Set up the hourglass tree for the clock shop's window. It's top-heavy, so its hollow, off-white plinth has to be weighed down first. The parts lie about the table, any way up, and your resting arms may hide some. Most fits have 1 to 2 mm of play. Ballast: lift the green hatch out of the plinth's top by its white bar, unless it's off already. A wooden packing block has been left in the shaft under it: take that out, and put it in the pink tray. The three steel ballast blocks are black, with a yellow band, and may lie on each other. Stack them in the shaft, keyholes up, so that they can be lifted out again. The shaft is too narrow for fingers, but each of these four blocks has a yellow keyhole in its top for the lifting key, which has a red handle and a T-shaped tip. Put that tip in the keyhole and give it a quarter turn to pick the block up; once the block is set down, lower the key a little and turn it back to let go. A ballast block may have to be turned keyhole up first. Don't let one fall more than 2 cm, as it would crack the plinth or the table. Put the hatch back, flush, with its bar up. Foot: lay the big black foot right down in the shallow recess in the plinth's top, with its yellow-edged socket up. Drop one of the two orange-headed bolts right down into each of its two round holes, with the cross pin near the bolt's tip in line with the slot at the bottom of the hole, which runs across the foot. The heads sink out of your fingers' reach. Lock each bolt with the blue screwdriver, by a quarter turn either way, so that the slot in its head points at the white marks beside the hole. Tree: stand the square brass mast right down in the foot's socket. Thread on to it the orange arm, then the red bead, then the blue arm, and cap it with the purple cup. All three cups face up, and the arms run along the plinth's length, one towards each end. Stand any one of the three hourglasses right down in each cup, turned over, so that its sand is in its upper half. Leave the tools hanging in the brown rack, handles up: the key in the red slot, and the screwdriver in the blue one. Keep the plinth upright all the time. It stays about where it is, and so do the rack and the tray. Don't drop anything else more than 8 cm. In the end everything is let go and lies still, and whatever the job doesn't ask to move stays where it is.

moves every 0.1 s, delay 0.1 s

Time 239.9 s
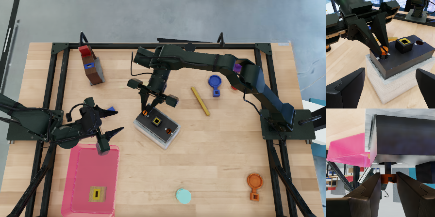C572 R487697309463551423591502458016 L468686298583542536540498409055

R500502500
R500502500
R499502500
R500503500
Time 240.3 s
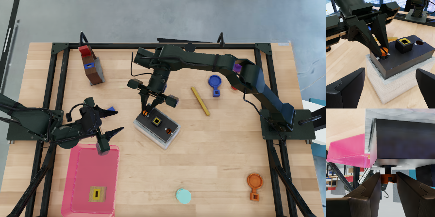C572 R486698309463551423591502458016 L468686298583542536540498409055

hold
hold
hold
hold
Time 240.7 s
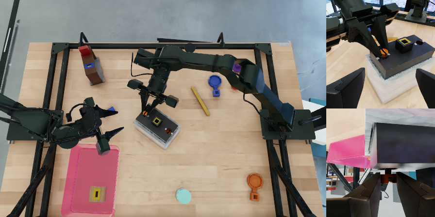C572 R486698309463551423591502458016 L468686298583542536540498409055

hold
R500500500500500500514
R500500500500500499512
R500500500500500500510
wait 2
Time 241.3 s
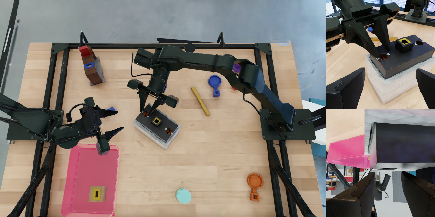C572 R487698309463551422591501458027 L468686298583542536540498409055

hold
R502497504
R503495507
R504495509
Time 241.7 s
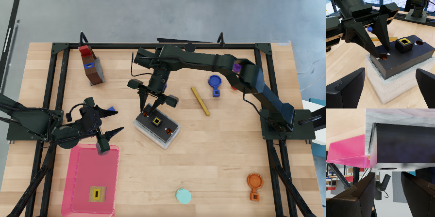C572 R487698309463551422591502458027 L468686298583542536540498409055

R504495508
R502497506
R503495505500500499527
R504494508500500499527
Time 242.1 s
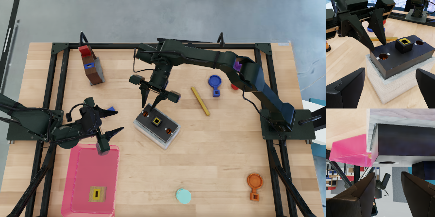C572 R488696313463551422591502458032 L468686298583542536540498409055

R505492509500500500517
R505493510
R503493507
R502492502
